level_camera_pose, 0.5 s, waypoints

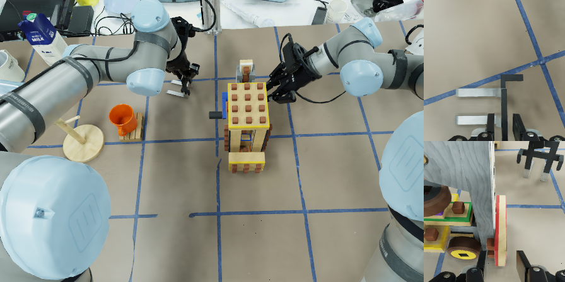R 127 711 480, -71 70 -6, -6 3 100, 36. L -127 704 554, 9 97 24, 95 -1 -31, 23. Camera 802, -5 91 42, 100 5 0
R532678370429570494494503600036 L468676389509597524595499469023

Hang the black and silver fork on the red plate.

L468676389509597524595499469021
